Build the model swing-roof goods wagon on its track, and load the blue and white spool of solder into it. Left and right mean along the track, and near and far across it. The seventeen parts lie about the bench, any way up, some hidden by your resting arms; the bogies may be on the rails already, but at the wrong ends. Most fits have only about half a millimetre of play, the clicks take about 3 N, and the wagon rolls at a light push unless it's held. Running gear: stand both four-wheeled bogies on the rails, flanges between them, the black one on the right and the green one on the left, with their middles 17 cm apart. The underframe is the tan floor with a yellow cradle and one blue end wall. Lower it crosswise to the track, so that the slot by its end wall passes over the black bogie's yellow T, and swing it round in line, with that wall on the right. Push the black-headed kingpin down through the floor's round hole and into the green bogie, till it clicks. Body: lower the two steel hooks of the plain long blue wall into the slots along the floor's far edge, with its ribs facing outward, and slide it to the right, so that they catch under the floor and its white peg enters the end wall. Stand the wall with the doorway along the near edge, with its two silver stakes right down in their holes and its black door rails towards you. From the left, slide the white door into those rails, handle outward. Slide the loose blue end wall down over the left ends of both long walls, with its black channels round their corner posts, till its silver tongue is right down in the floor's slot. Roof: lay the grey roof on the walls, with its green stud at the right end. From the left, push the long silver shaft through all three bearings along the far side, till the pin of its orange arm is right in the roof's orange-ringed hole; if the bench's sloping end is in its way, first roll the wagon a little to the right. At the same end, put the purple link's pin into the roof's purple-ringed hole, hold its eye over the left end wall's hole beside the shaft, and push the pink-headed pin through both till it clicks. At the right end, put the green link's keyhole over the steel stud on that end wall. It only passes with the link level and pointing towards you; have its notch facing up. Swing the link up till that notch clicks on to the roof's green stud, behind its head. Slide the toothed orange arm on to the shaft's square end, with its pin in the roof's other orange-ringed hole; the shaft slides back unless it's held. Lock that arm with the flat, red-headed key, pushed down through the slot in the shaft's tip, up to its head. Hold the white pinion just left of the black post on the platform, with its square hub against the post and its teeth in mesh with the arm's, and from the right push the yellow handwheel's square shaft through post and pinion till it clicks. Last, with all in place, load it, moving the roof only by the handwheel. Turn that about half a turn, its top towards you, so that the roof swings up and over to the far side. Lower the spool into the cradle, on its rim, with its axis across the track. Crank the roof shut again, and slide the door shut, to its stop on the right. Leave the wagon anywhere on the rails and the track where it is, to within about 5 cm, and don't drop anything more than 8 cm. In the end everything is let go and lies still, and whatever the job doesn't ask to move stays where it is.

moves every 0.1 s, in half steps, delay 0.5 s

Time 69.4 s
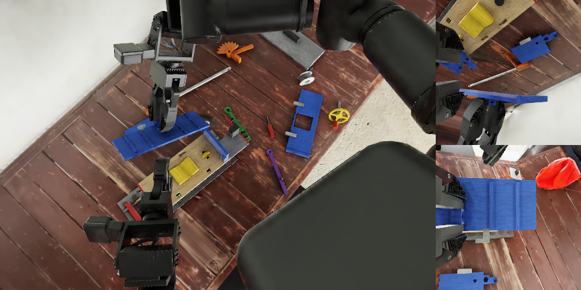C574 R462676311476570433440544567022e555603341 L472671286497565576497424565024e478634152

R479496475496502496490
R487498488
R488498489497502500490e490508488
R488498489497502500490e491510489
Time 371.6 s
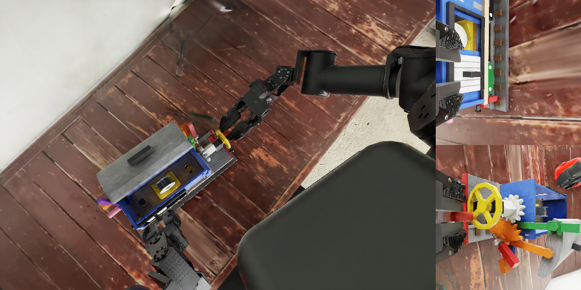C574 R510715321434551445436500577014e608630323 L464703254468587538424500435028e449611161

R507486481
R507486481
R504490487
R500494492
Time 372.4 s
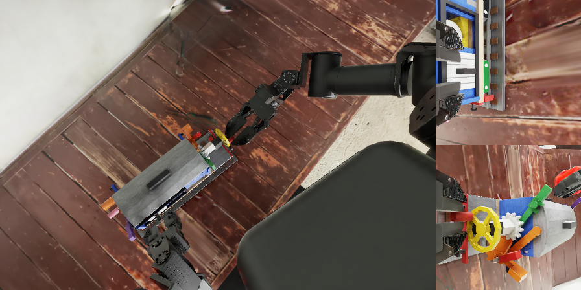C574 R513714316435551444435501576014e612627323 L464704253468587538424500435028e450612160

R500496497
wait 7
L497512506
L495520509
L496520510503500500500
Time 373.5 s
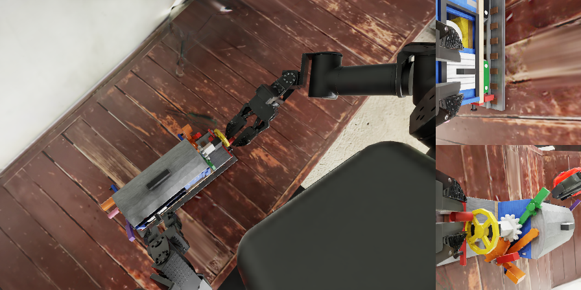C574 R513713316435551443435501576014e613627323 L464704253468587538424500435028e450612160

L497516509
L500512503
L502510504
L500512506
L500514506
L500514506
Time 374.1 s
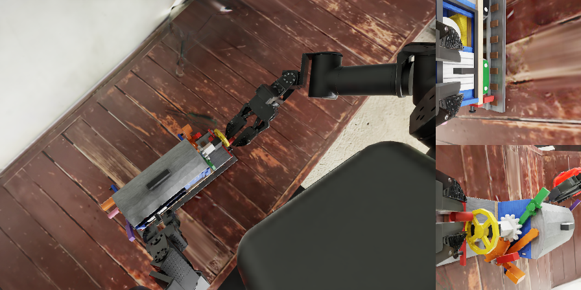C574 R513713316435551443435501576014e613627323 L462707255468586538424501435028e450613161

L502510504
L503504503500500500472
L504500501500500500472
L504500501500500500481
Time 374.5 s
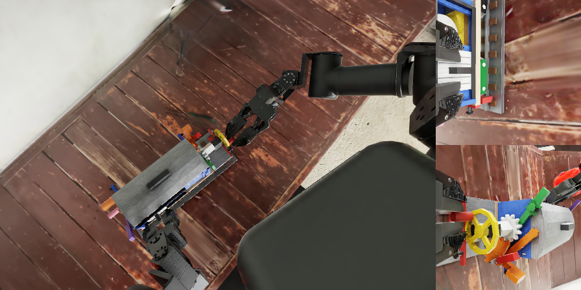C574 R513713316435551443435501576014e613627323 L461710255468586538424501435028e450614162

L504500501500500500491
L504500501500502500491
L504500501500502497491
hold
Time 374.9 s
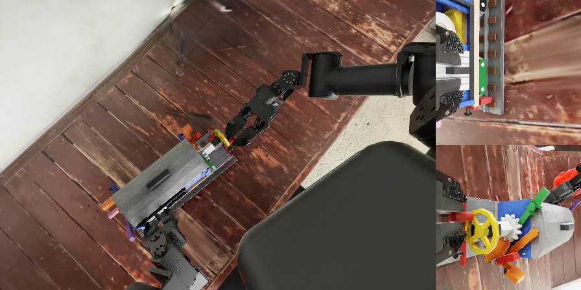C574 R513713316435551443435501576014e613627323 L461711256467586538424501435010e450615163

hold
hold
hold
L513500510
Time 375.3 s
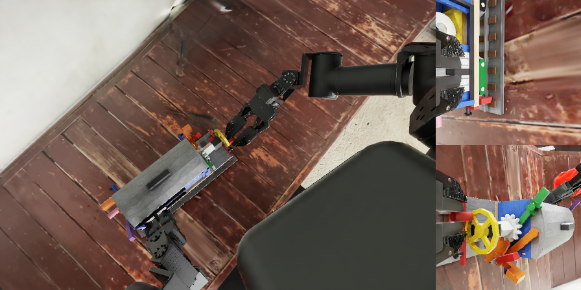C574 R513713316435551443435501576014e613627323 L462711256468586539424501435010e450615163

L526500522
L535500530
L533502529
L533502529
L531502526
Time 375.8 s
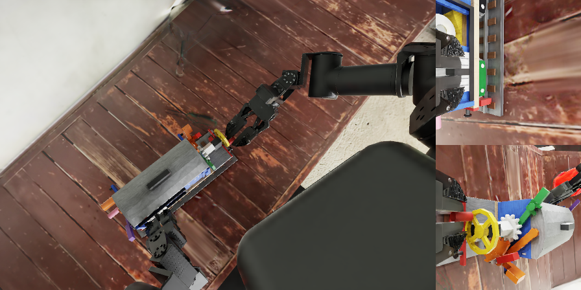C574 R513713316435551443435501576014e613627323 L462711256468587538424501435010e450616164

L520502516
L516502512
L516502512
L516500515
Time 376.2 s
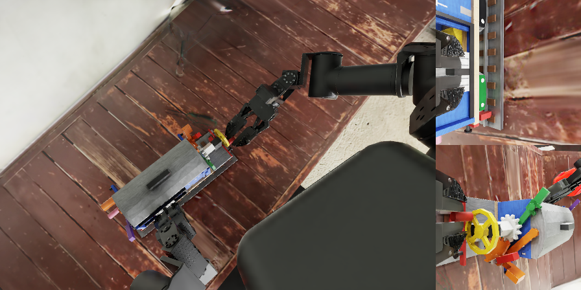C574 R513713316435551443435501576014e613627323 L469710262468587539424501435010e451620168

L512502511
L509502508
L507502507
L507502507
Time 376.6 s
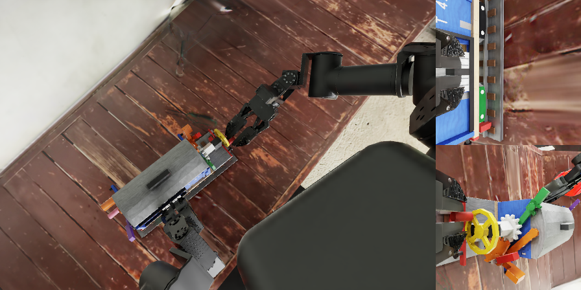C574 R513713316435551443435501576014e613627323 L473710266468587539424501435010e452623172

L507502507
L507502507
L507502504
L506500503
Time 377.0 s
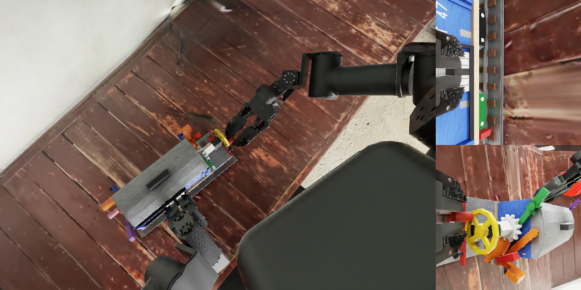C574 R513713316435551443435501576014e613627323 L475710267469587539424501435010e453624174

L506500503
L504500504
L504500504
L506500503
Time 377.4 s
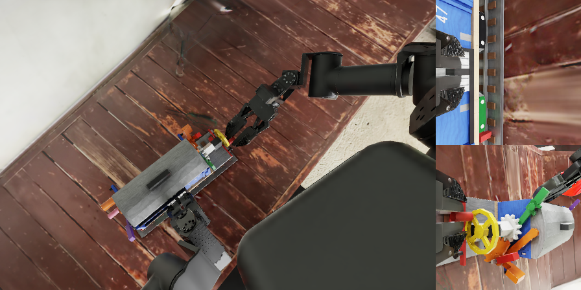C574 R513713316435551443435501576014e613627323 L476711268468587538424501435010e453625175

L504500501
L503500503
R500500500500500500519 L503500503500500500518
R500500500500500500519 L501500501500500500518
R500502500500500500516 L500500500500500500515
R507508498501500499507 L497500497500500500507
R507508498 L497500497
R506506497 L497500497
